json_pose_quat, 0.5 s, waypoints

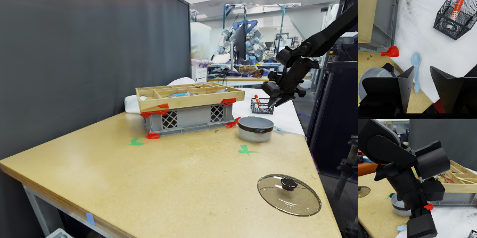R 378 -223 95, 43 -13 -89, -51 -85 -12, 34. Camera 234 578 298, 61 -72 -34, -77 -63 -3
{"arm": {"position": [0.378, -0.223, 0.095], "rotation": [0.000, 0.935, -0.271, 0.230], "gripper": 0.034}}

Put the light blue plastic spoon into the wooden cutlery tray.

{"arm": {"position": [0.370, -0.190, 0.060], "rotation": [-0.005, 0.937, -0.265, 0.226], "gripper": 0.035}}
